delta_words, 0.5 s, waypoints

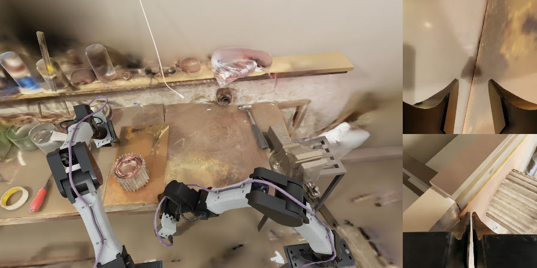R -182 793 327, -78 61 15, -61 -79 5, 3. L -428 776 591, 6 83 55, 95 -22 23, 40. Camera 807, -2 78 63, 100 3 0

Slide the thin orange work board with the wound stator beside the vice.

R right 10 down 28 tipnear 1 cw 1 tipright 3 open 1 L tipaway 0 open 1
